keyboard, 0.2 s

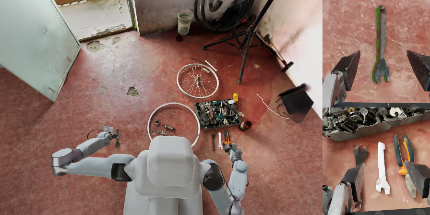R 589 1406 261, 4 71 70, 100 0 -7, 57. L -433 1436 338, -3 96 29, 99 0 11, 63. Camera 1557, 0 92 40, 100 0 0

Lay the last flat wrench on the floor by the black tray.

L> f11 s2 x2
